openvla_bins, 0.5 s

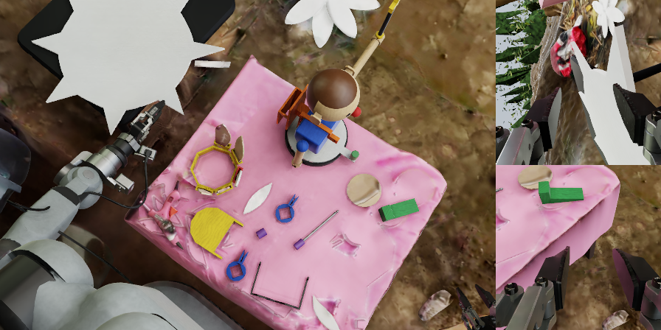R 466 265 1092, -14 -52 84, 98 -17 5, 41. L -228 -149 1346, 52 -71 48, -32 36 88, 45. Camera 1275, 0 -26 -97

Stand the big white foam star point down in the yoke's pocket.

128 128 128 128 128 128 103 125 125 150 116 145 121 112
